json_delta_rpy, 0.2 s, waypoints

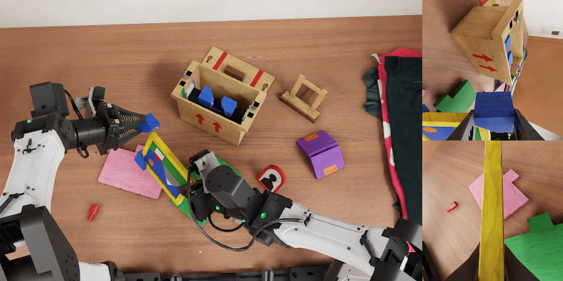R 209 83 115, 37 71 -60, 56 -68 -47, 12. L 343 179 178, 34 -80 -49, 29 -41 86, 35. Camera 24 31 896, 36 -1 -93, -4 -100 0

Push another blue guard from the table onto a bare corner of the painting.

{"right": {"position": {"x": 0.1, "y": 0.0, "z": 0.1}, "rotation": {"roll": 0.0, "pitch": -0.1, "yaw": 0.0}, "grip": 0.00}, "left": {"position": {"x": -0.9, "y": -0.4, "z": -1.5}, "rotation": {"roll": -0.2, "pitch": -0.2, "yaw": -0.4}, "grip": 0.00}}
